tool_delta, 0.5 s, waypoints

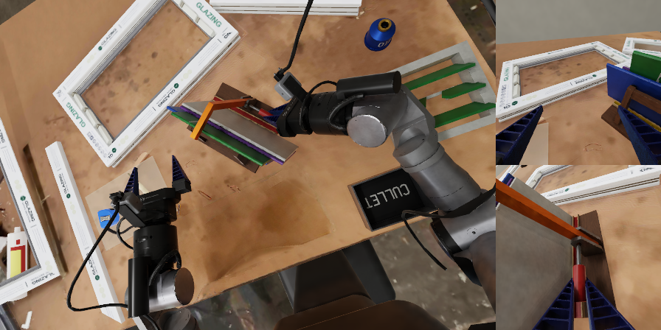R -87 632 182, -82 53 22, 46 38 80, 17. L -352 535 47, -26 25 93, 97 2 26, 103. Camera 692, -22 97 8, 98 22 0

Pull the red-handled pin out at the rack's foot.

R488551464483500476483
